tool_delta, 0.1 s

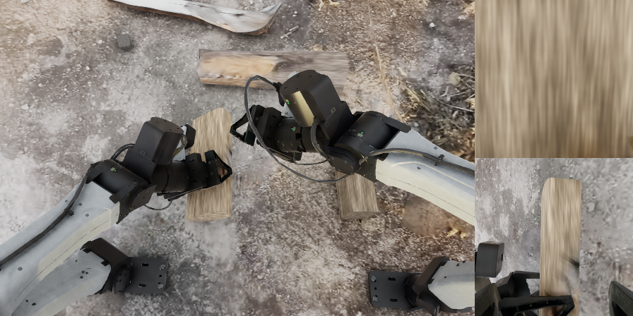R 26 597 260, -64 71 30, 73 69 -6, 77. L -58 687 206, 58 78 23, 79 -61 9, 90. Camera 768, 0 94 34, 100 0 0

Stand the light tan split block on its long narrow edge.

R499494502503499499499 L515542484484508510460
